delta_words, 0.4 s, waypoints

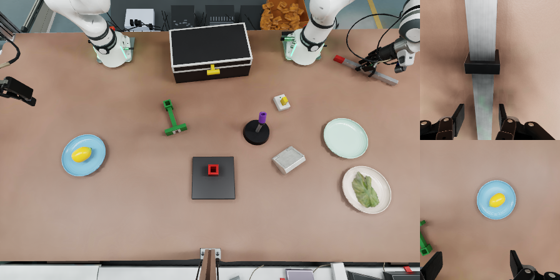R -516 473 271, -6 100 5, -100 -6 1, 89. L 786 918 736, -35 91 22, -53 0 -85, 50. Camera 943, -1 94 33, 100 1 0

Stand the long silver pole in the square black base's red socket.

L left 8 down 4 tipaway 0 open 1
